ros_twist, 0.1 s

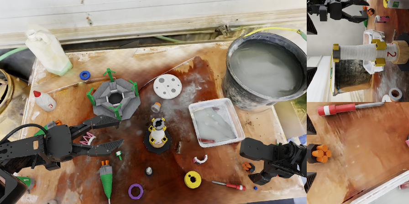R 228 -360 38, 1 2 -100, 92 -39 0, 58. L 328 79 228, 21 -95 -23, 98 21 1, 50. Camera 155 -5 761, 44 -3 -90, -7 -100 0

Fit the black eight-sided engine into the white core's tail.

right_twist: {linear: {x: 0.001, y: -0.002, z: -0.030}, angular: {x: 0.00, y: 0.00, z: 0.00}}
right_gripper: {position: 0.058}
left_twist: {linear: {x: 0.000, y: 0.000, z: 0.000}, angular: {x: 0.00, y: 0.00, z: 0.00}}
left_gripper: {position: 0.050}
